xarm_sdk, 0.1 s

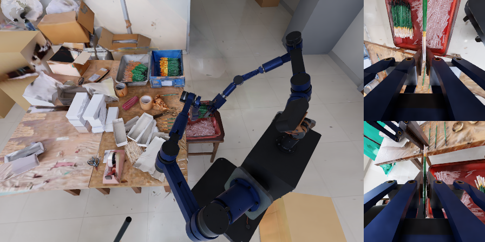R 435 -180 78, 22 69 -69, 71 -60 -37, 5. L 495 -95 77, 29 -24 -93, -71 59 -38, 6. Camera 23 523 1077, 41 -44 -80, -74 -67 -1
right.set_servo_cartesian([435.3, -180.0, 77.9, -152.0, -38.5, 31.7])
right.set_gripper_position(58)
left.set_servo_cartesian([494.6, -95.2, 77.1, -157.8, 0.0, -129.8])
left.set_gripper_position(71)

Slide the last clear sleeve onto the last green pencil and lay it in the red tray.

right.set_servo_cartesian([435.5, -179.8, 78.1, -152.0, -38.6, 31.8])
right.set_gripper_position(26)
left.set_servo_cartesian([494.5, -95.2, 76.9, -157.8, -0.1, -129.8])
left.set_gripper_position(164)
